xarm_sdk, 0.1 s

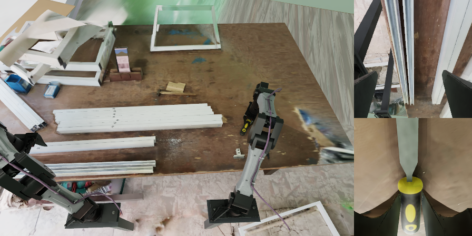R 439 -470 18, 10 -8 -99, -55 -83 1, 26. L 212 522 177, 1 0 -100, 100 1 1, 86. Camera -120 -45 978, 53 -2 -85, -3 -100 1
right.set_servo_cartesian([438.7, -469.9, 17.7, 179.2, -7.2, -33.3])
right.set_gripper_position(258)
left.set_servo_cartesian([212.5, 522.1, 177.3, 179.2, -0.2, 90.4])
left.set_gripper_position(836)

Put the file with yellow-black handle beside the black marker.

right.set_servo_cartesian([440.5, -481.7, 71.7, 180.1, -9.4, -31.3])
right.set_gripper_position(0)
left.set_servo_cartesian([212.6, 522.2, 177.3, 179.2, -0.3, 90.4])
left.set_gripper_position(846)
